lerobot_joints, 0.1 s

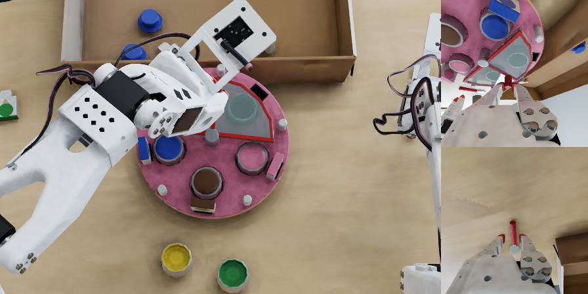R joints 1 -23 34 58 79, 202 -211 40, 34 -11 -94, 31 95 0, 20. L joints 41 8 -8 50 79, 229 -12 81, 46 -43 -78, 80 58 16, 9. Camera -120 -2 700, 42 -3 -91, -4 -100 1
{"right_j1.pos": 1.0, "right_j2.pos": -22.7, "right_j3.pos": 33.7, "right_j4.pos": 58.1, "right_j5.pos": 78.9, "right_grip.pos": 17, "left_j1.pos": 40.6, "left_j2.pos": 7.7, "left_j3.pos": -8.4, "left_j4.pos": 50.4, "left_j5.pos": 79.5, "left_grip.pos": 8}

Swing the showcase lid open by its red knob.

{"right_j1.pos": 0.8, "right_j2.pos": -11.7, "right_j3.pos": 26.7, "right_j4.pos": 54.7, "right_j5.pos": 78.8, "right_grip.pos": 17, "left_j1.pos": 41.3, "left_j2.pos": 7.1, "left_j3.pos": -8.5, "left_j4.pos": 50.9, "left_j5.pos": 80.2, "left_grip.pos": 21}
